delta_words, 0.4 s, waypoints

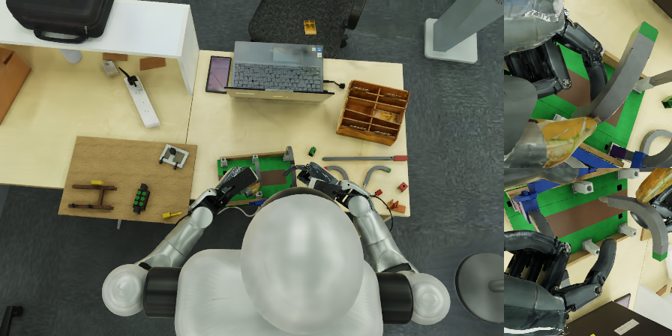R 114 1120 332, -90 37 -22, -32 -26 91, 54, tips 25 100 130, 18 160 138, 2 107 74, -19 110 78, -39 109 74. L 22 1150 356, 89 44 -8, 7 -30 -95, 12, tips 56 -117 110, 55 -137 127, 28 -105 67, 7 -114 72, -12 -119 68. Camera 1323, 0 94 33, 100 0 0

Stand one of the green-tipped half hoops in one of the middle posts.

R right 10 down 25 near 13 tipnear 3 ccw 1 tipright 1 open 5t500500500i500499500 L right 1 down 22 near 5 tipnear 3 tipleft 2 close 12t500500500
